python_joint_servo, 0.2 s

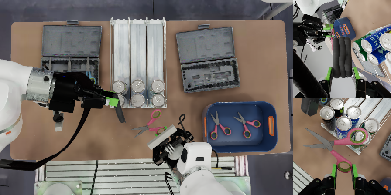R joints 18 -35 29 -151 17 148 -4, 350 -69 209, 42 27 -86, 60 -80 5, 34. L joints -38 -2 27 -123 -69 102 -129, 466 86 265, -18 -91 -38, 44 27 -86, 43. Camera 442 1 856, 5 -3 -100, -1 -100 3
right.servo_j([0.310, -0.606, 0.511, -2.635, 0.305, 2.591, -0.069])
right.gripper.move(0.034)
left.servo_j([-0.664, -0.042, 0.463, -2.146, -1.205, 1.782, -2.258])
left.gripper.move(0.043)

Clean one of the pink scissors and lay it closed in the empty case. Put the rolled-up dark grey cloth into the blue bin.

right.servo_j([0.311, -0.606, 0.511, -2.635, 0.305, 2.591, -0.069])
right.gripper.move(0.000)
left.servo_j([-0.689, 0.111, 0.437, -1.938, -1.270, 1.760, -2.340])
left.gripper.move(0.002)
